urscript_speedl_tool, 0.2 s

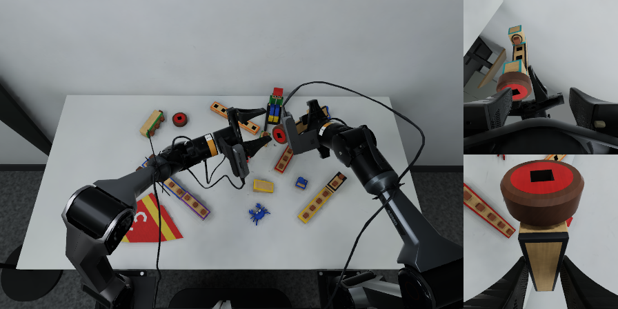R 203 656 394, -16 75 64, -31 -65 69, 31. L 87 633 377, 93 -4 38, -25 -81 53, 72. Camera 884, 1 91 42, 100 -1 0

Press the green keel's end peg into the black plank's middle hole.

speedl(in_tool([0.000, 0.000, 0.000, 0.00, 0.00, 0.00]), a=5) # right
rq_move(214) # right
speedl(in_tool([0.036, 0.218, -0.043, -0.53, 0.36, 0.23]), a=5) # left
rq_move(91) # left
